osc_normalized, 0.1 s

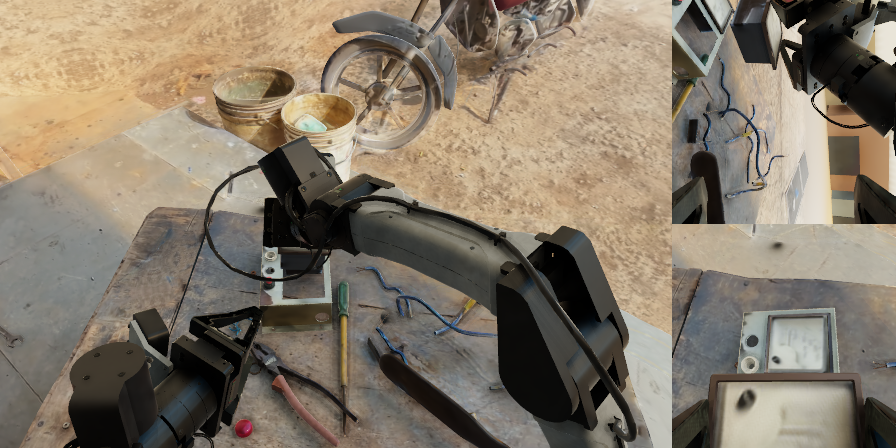R 479 83 185, 73 12 -68, 4 -99 -14, 77. L 243 151 230, 83 -50 -24, 13 -25 96, 73. Camera -117 72 737, 73 -5 -68, -6 -100 0

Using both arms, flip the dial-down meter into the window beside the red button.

[0.005, -0.001, -0.033, -0.012, -0.003, -0.006, 0.26, 0.004, 0.004, -0.017, 0.050, 0.007, -0.018, -0.41]
